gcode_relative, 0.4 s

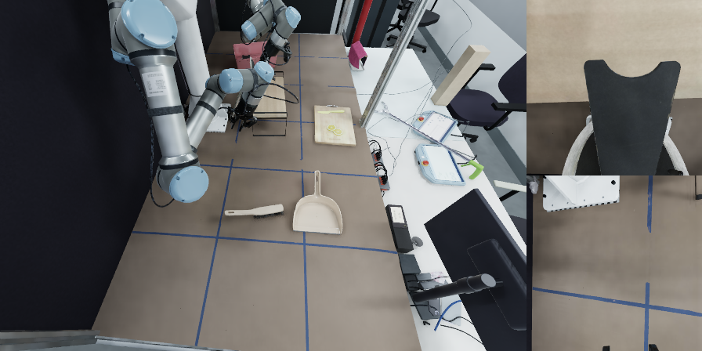R 258 -368 276, -43 -2 -90, 90 3 -43, 36. L 327 41 321, -54 -1 -84, 3 -100 0, 41. Camera 438 -1128 1014, -4 56 -83, 100 7 -1

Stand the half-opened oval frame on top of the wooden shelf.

T1 G91 G1 X0.0 Y0.0 Z0.0 A0.0 B0.0 C0.0 S36.4
T2 G91 G1 X7.3 Y-30.3 Z-29.0 A-0.3 B5.5 C0.3 S1.3
